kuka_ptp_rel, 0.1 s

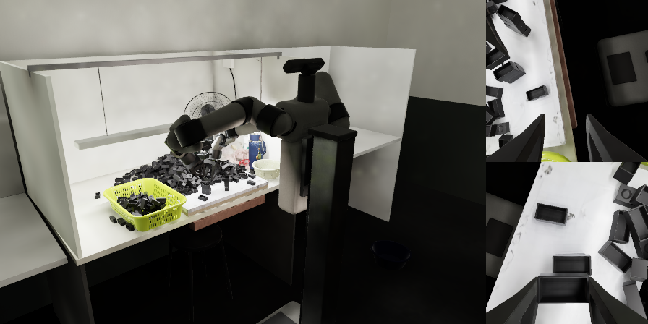R joints -50 4 -58 -53 -6 6 -67, 501 73 83, -17 42 -89, 93 36 -1, 41. L joints -16 85 -26 -124 18 -2 -59, 380 193 173, 0 -60 -80, -98 16 -12, 35. Camera -848 990 753, 72 -60 -34, -64 -77 0

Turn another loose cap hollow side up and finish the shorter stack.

R: PTP_REL {A1 0.05, A2 -0.03, A3 0.08, A4 0.15, A5 -0.07, A6 -0.11, A7 0.01}
R: GRIP(35.8)
L: PTP_REL {A1 0.16, A2 0.15, A3 0.03, A4 0.26, A5 -0.37, A6 -0.59, A7 -0.10}
L: GRIP(36.7)
